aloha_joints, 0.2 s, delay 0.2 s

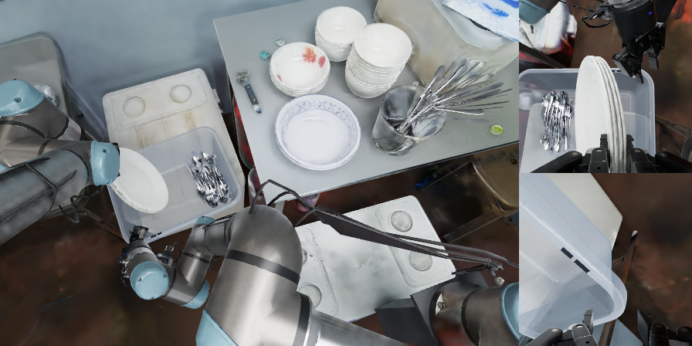R joints 142 -8 72 -192 -105 -9, 465 300 -246, 58 33 -75, -73 62 -29, 52. L joints 67 -53 101 -135 -100 -28, 592 249 -39, -11 -14 -98, -11 99 -13, 18. Camera 148 -4 756, 37 -13 -92, -32 -95 0
[1.176, -0.929, 1.767, -2.363, -1.745, -0.491, 0.21, 2.474, -0.146, 1.252, -3.358, -1.830, -0.153, 0.60]

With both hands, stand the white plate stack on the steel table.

[1.175, -0.928, 1.767, -2.362, -1.745, -0.491, 0.00, 2.487, -0.343, 1.549, -3.610, -1.964, -0.070, 0.59]
